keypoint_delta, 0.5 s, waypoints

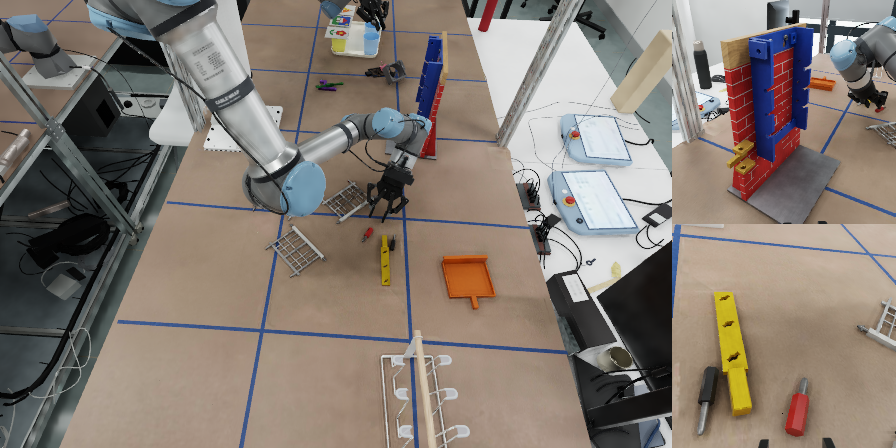R 141 931 686, -37 72 -59, -93 -23 30, 40. L 175 696 1398, 36 50 -78, -91 0 -42, 21. Camera 972, 1 82 58, 100 -1 0

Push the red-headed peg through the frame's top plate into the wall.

R508510512488469469490496503 L500500500504500502496500498
